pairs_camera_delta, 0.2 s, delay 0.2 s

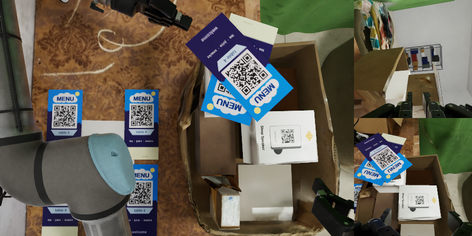R 267 105 432, -4 -40 91, 100 3 6, 88. L 19 -218 619, 92 37 14, 13 6 -99, 19. Camera 859, 4 -9 -99

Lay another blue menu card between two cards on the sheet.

L: position x=+34 y=-18 z=-38 rotation rx=-8.3 ry=+5.3 rz=-13.0
